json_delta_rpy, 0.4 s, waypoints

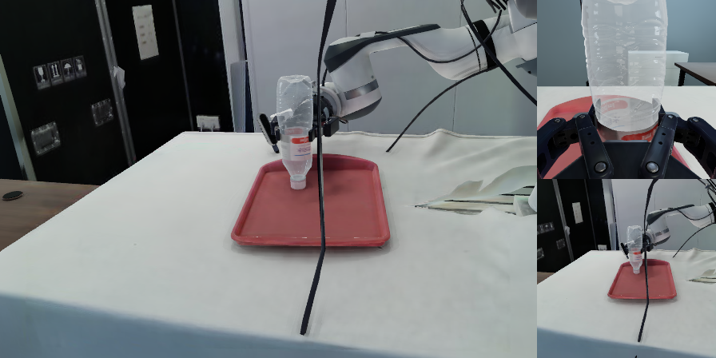R 476 -81 119, 3 100 1, 100 -3 0, 62. Camera 244 767 391, 30 -87 -38, -95 -30 -8

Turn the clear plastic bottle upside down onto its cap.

{"arm": {"position": {"x": -1.1, "y": 0.6, "z": -0.6}, "rotation": {"roll": -0.4, "pitch": 0.2, "yaw": 0.0}, "grip": 1.00}}
